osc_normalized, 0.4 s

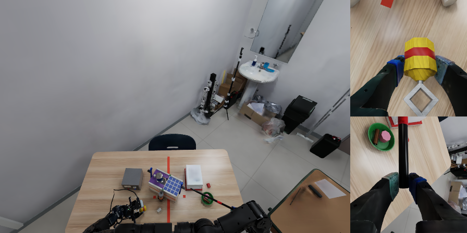R 150 -380 203, 74 35 -58, 67 -35 65, 11. L 205 176 46, 26 -59 -77, -93 -36 -4, 34. Camera -86 -20 1222, 70 -3 -71, -3 -100 2

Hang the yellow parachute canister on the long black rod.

[0.000, 0.000, 0.000, 0.000, 0.000, 0.000, 1.00, -0.060, 0.310, 0.013, 0.698, 0.211, -0.098, 1.00]
